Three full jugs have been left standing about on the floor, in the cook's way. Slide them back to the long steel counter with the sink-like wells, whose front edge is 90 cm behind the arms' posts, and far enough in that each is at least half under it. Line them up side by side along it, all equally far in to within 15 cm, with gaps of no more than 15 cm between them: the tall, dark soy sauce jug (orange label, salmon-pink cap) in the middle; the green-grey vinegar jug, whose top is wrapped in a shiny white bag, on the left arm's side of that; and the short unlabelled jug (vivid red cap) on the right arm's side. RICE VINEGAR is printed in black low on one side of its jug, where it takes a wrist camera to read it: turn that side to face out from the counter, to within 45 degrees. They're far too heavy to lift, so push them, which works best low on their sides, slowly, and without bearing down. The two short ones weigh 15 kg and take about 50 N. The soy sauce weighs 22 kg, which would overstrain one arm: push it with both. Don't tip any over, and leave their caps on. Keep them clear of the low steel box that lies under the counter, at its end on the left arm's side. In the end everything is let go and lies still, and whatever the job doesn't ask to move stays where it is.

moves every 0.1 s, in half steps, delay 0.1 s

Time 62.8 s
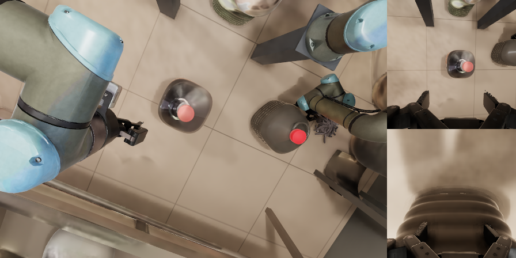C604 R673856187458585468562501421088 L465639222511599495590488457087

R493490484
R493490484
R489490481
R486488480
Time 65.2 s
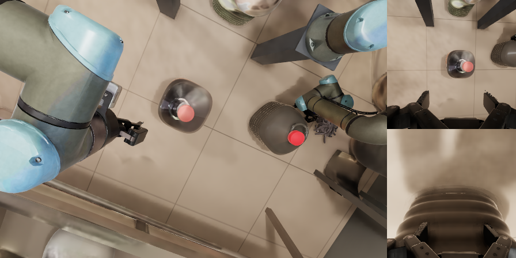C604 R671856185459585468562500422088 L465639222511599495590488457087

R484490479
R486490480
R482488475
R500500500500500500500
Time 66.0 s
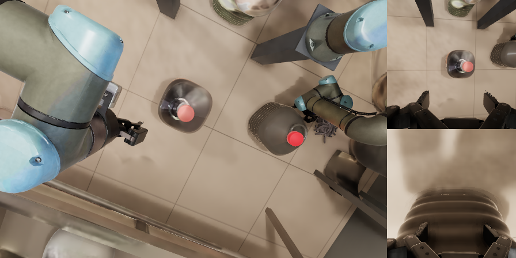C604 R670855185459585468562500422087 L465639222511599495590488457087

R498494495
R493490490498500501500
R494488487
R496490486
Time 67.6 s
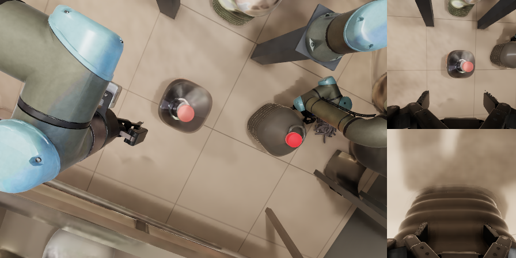C604 R667854183459585468563501422088 L465639222511599495590488457087

R487488477
R484488474
R500500500500500500500
R500500500
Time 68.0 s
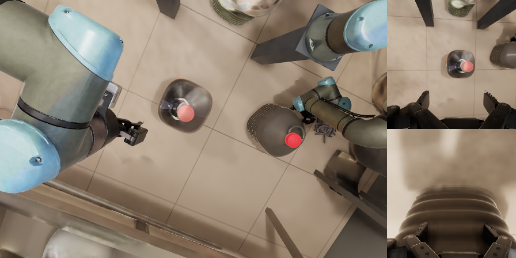C604 R666854182459585468563501422088 L465639222511599495590488457087

R507502506
R503500503
hold
R498494495498500501500
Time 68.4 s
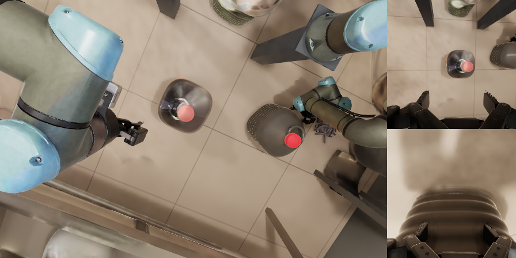C604 R667854183459585468563501422087 L465639222511599495590488457087

R495490489496500502500
R494488487
R496490486
R495492489
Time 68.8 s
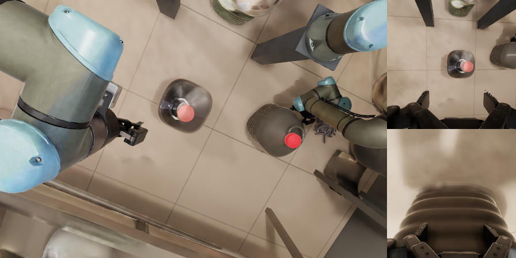C604 R666853182458585467563501422087 L465639222511599495590488457087

R493492485
R491490484
R493490484
R489490481
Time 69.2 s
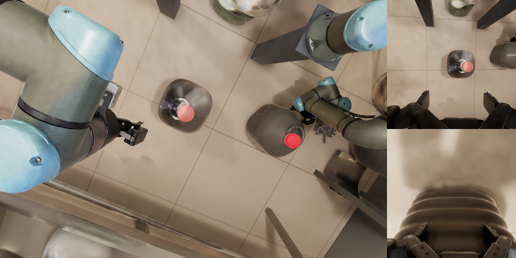C604 R666853182459585467563501422088 L465639222511599495590488457087

R489490481
R487490477
R487488475
R483488472
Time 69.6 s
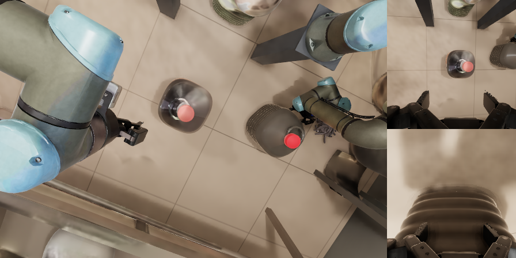C604 R665853182459585468563501423087 L465639222511599495590488457087

R489488476
R486486473
R500500500500500500500
R500500500
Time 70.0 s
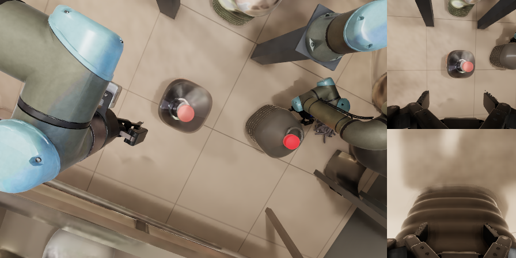C604 R664853181459585468563501423087 L465639222511599495590488457087

R507502506
hold
hold
R498494495498500501500
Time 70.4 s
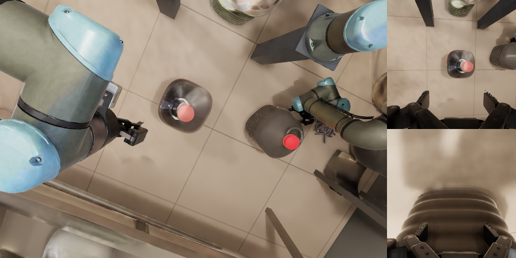C604 R665853182459585468563501423087 L465639222511599495590488457087

R494490487496502500500
R495488485
R497490484
R496490486
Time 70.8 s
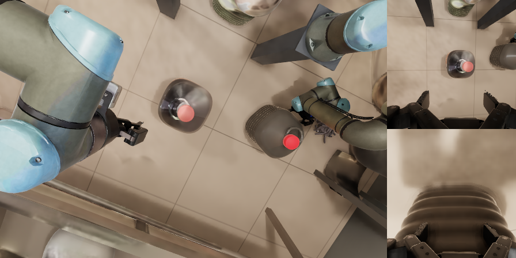C604 R664852181459585467563501422088 L465639222511599495590488457087

R495490485
R492490482
R491490480
R489488481
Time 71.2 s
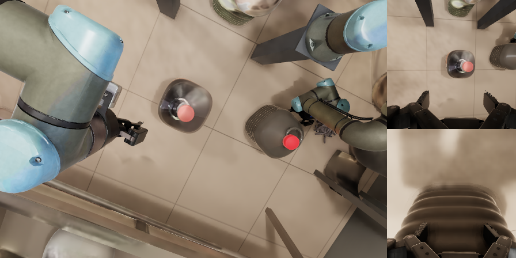C604 R664852181459585467563501422087 L465639222511599495590488457087

R487488477
R500500500500500500500
hold
R510506507
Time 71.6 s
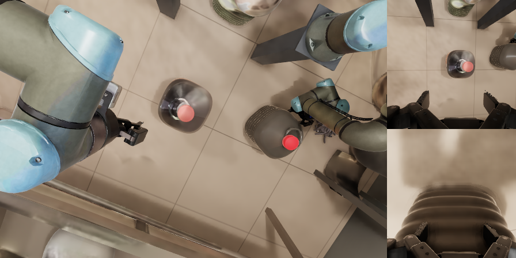C604 R663852180459585468563501422087 L465639222511599495590488457087

R505504502
R503504503
hold
hold
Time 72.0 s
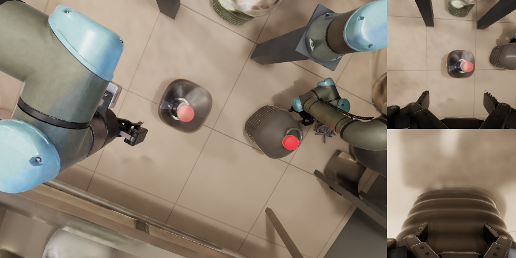C604 R664852181459585468563501422087 L465639222511599495590488457087

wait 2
R499494494498502501500
R496490486495502502500
R495488485
R498490486
R498494490
R495494489
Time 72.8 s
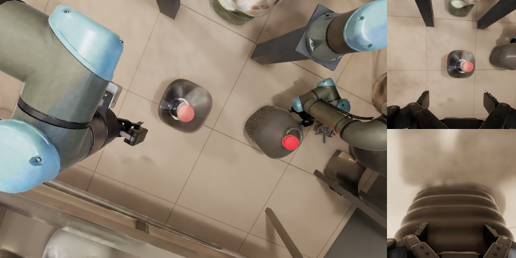C604 R664851180458584466563500422088 L465639222511599495590488457087

R494492487
R492490486
R491490484
R490490483
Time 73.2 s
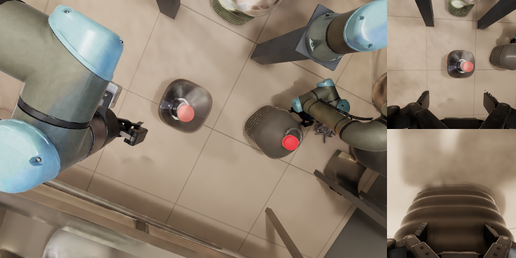C604 R663851179458585467563501422088 L465639222511599495590488457087

R490488483
R490488483
R486488480
R487488477
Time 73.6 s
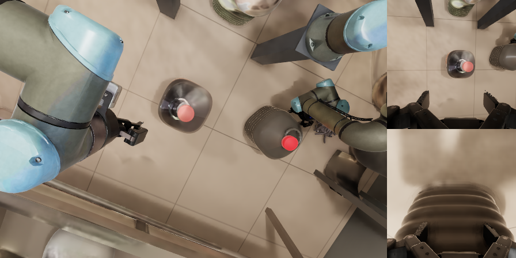C604 R662851179458585467563501422087 L465639222511599495590488457087

R485488476
R487488475
R484486474
R500500500500500500500
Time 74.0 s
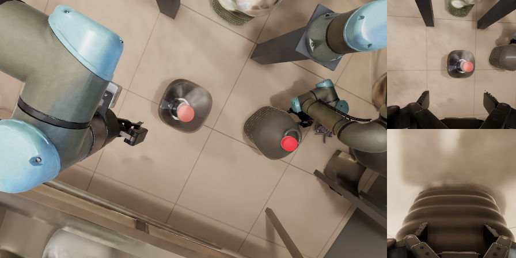C604 R662851179459585467563501422087 L465639222511599495590488457087

hold
R510506507
R506504504
R503504503
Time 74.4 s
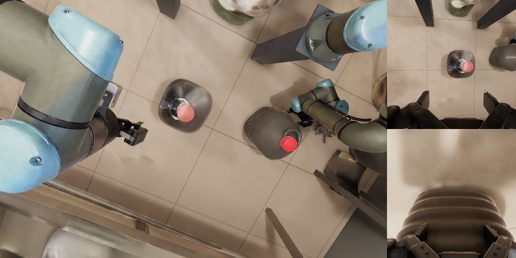C604 R662851179459585467563501422087 L465639222511599495590488457087

R498494495
R497490488496502502500
R495488485
R498490486
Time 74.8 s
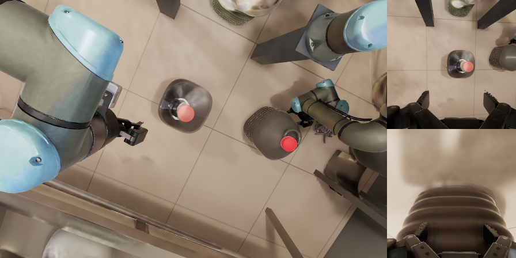C604 R662851179458584467563501422087 L465639222511599495590488457087

R497492488
R497492488
R494494487
R493494485
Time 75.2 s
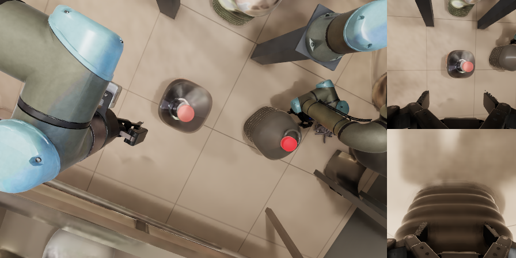C604 R661850178458584467563501422088 L465639222511599495590488457087

R491492484
R491490484
R491488484
R490488483
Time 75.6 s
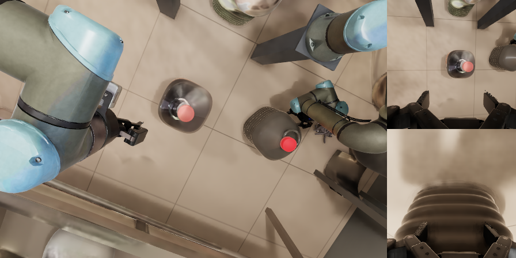C604 R661850177458585467563501422088 L465639222511599495590488457087

R490488483
R489488481
R486488478
R487486475
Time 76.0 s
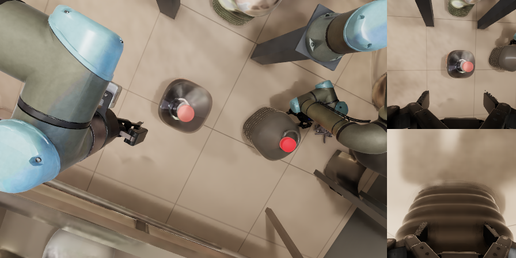C604 R660850177458584467563501422088 L465639222511599495590488457087

R481486473
R487486477
R484486474495502502500
R500500500500500500500
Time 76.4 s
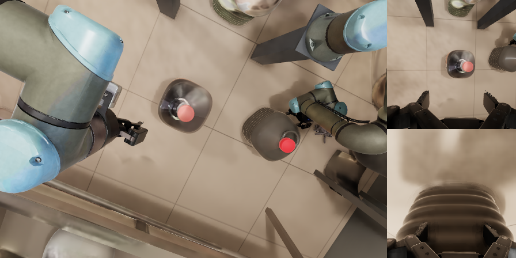C604 R659850177458585467563501422087 L465639222511599495590488457087

R500500500
R508504507
R503500503
hold
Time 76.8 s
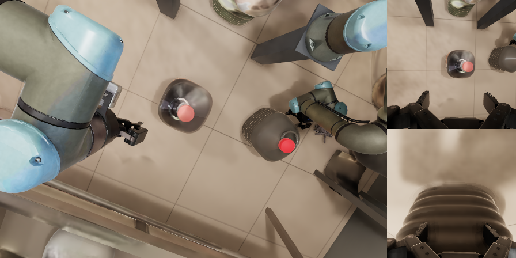C604 R659850177458585467563501422087 L465639222511599495590488457087

R500494496498500501500
R497488488
R495486485
R495488485
R497492488
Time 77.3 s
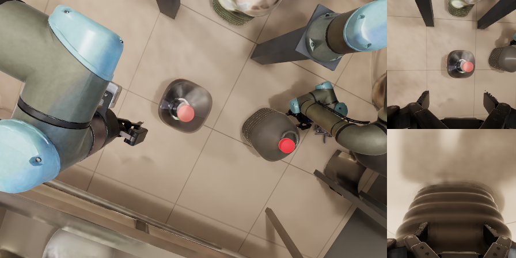C604 R659849175458584467563501422088 L465639222511599495590488457087

R494492487496500502500
R491492484
R490490483
R490490483
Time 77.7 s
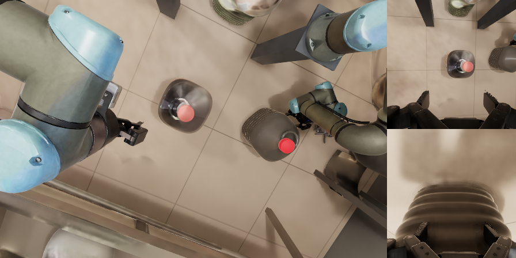C604 R658849175458584466563501423088 L465639222511599495590488457087

R490490483
R490490483
R490490483
R489488481
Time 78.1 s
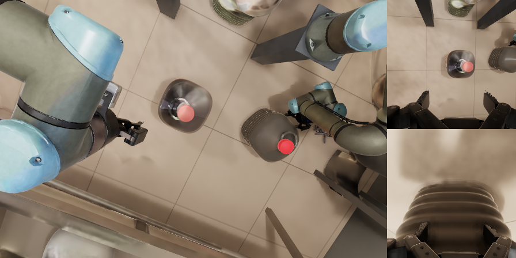C604 R658848175458584466563501423087 L465639222511599495590488457087

R486488480
R487488477
R485488476
R500500500500500500500
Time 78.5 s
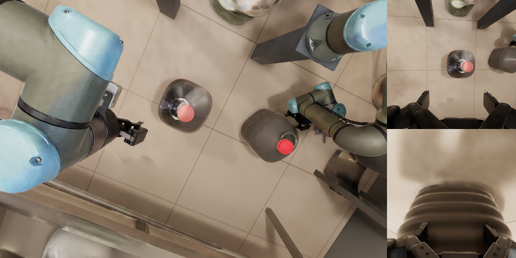C604 R657848174458584466564501423087 L465639222511599495590488457087

hold
R505502502
hold
hold
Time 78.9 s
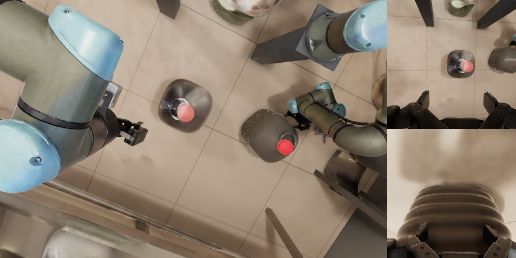C604 R657848174458584466564501423087 L465639222511599495590488457087

R498494496498500501500
R496488491496502502500
R494486487
R495488485
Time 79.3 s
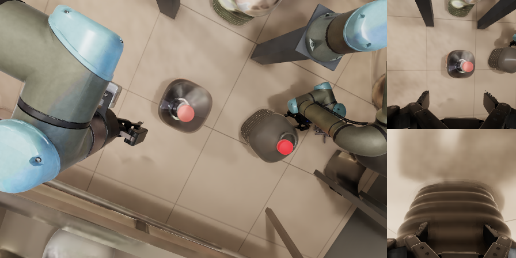C604 R656848174457584466563501423087 L465639222511599495590488457087

R495490485
R492490482
R492488482
R489488481
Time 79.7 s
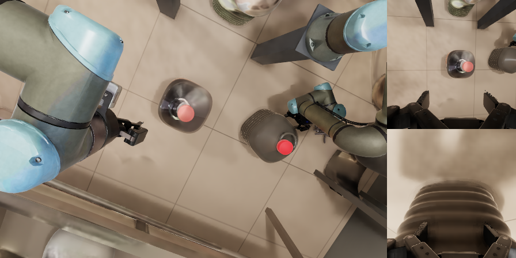C604 R656847174458584466564501423088 L465639222511599495590488457087

R486488478
R487488477
R484488474495500502500
R485486472495502502500
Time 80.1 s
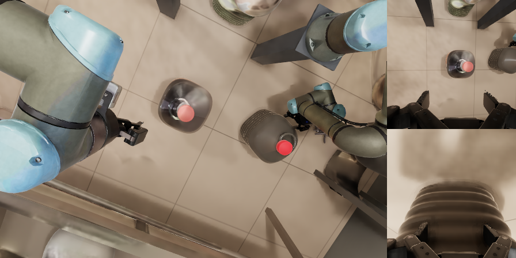C604 R656847174458584466564501423087 L465639222511599495590488457087

R481486471495502502500
R500500500500500500500
R500500500
R509502509
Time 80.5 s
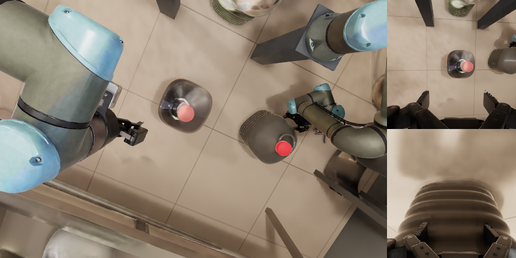C604 R655847173457584466564501423087 L465639222511599495590488457087

R504502505
hold
R503512503
R507524506498502501500
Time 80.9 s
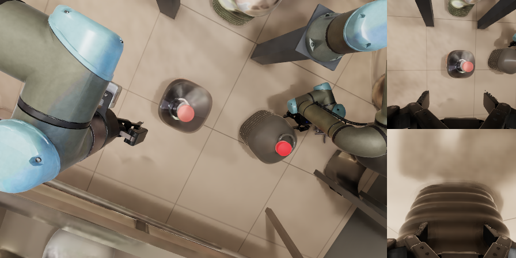C604 R656847173457584466564501423087 L465639222511599495590488457087

R510532508
R510530507497504499500
R506532504
R503534501
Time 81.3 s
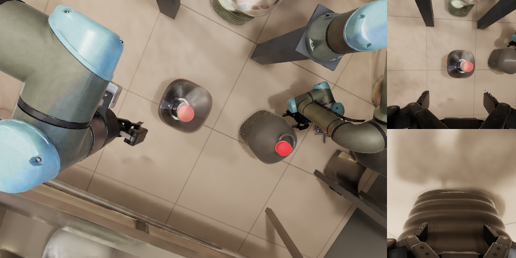C604 R657852174457583465563500422087 L465639222511599495590488457087

R503536501
R501528502
R493516494
R483506488
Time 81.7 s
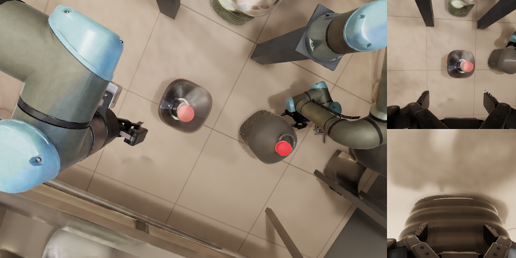C604 R657858174457583465562500422087 L465639222511599495590488457087

R484498483
R489492485
R496490486
R497488484
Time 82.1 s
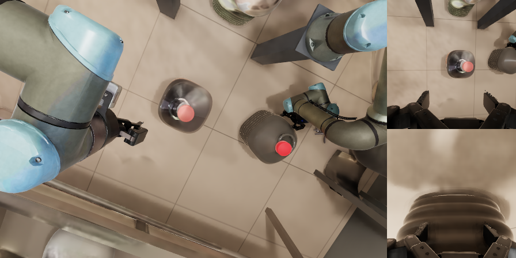C604 R654858172457583465562500422087 L465639222511599495590488457087

R498490486
R495490485
R493490484
R489490481
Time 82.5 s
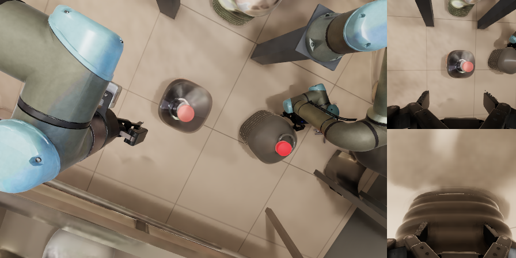C604 R654857172458584466563500422088 L465639222511599495590488457087

R489488481
R489488476496500502500
R487488475
R486488473
